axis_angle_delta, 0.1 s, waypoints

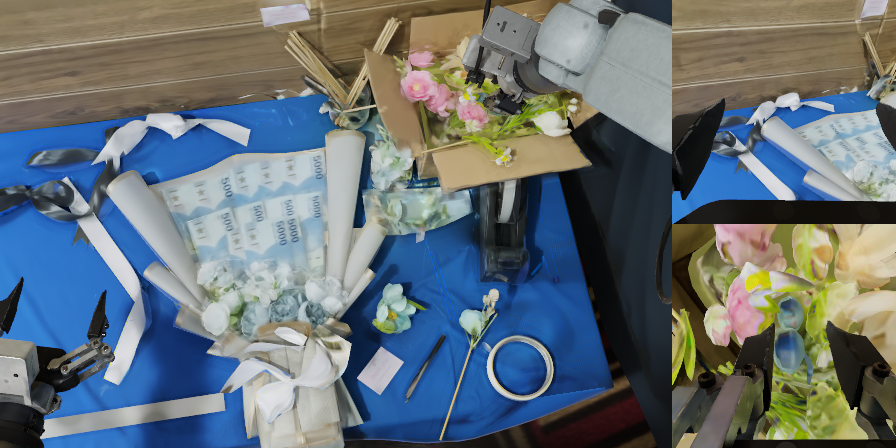R 652 -249 130, 33 9 -94, 81 -53 23, 32. L 422 323 278, 92 -28 -26, -29 -96 0, 92. Camera 125 65 1182, 33 -6 -94, -17 -99 0

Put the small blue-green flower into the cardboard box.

right position: -1.2 -0.2 3.4; rotation: -0.90 -0.11 -0.43 0.3; gripper: 3.4
